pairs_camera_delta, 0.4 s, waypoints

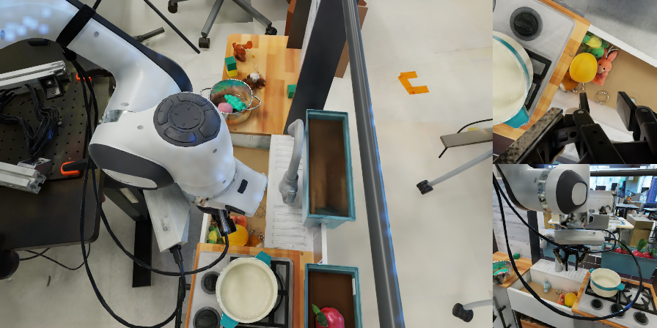R -54 103 655, 3 45 89, -39 -82 43, 32. Camera 779, -1 -46 -89

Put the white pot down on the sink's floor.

position x=+34 y=+81 z=-22 rotation rx=+0.6 ry=+1.2 rz=+5.1 grip=-1
